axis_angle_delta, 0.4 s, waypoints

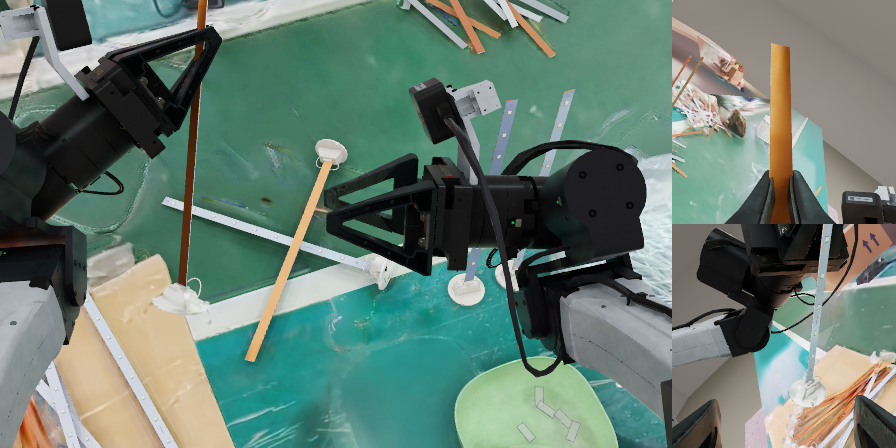R 349 -103 296, 30 95 9, 74 -18 -65, 65. L 483 -35 370, 36 -91 21, -78 -18 60, 9. Camera 2 4 848, 51 -15 -84, -32 -95 -3

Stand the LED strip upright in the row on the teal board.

right position: 1.7 6.5 -2.3; rotation: 0.30 0.77 0.57 2.7; gripper: 7.0
left position: -4.5 -5.4 -1.2; rotation: -0.25 0.30 -0.92 18.3; gripper: 0.0
